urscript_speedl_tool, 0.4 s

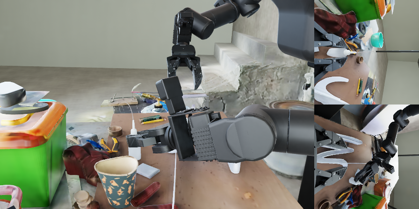R 80 223 813, 1 53 -85, -100 0 -1, 55. L -54 322 657, -61 38 70, 75 0 66, 28. Camera 399, 0 33 94, 100 -1 0

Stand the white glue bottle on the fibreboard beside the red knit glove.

speedl(in_tool([0.000, 0.000, 0.000, 0.00, 0.00, 0.00]), a=5) # right
rq_move(122) # right
speedl(in_tool([-0.003, -0.001, 0.003, 0.00, 0.00, 0.00]), a=5) # left
rq_move(204) # left
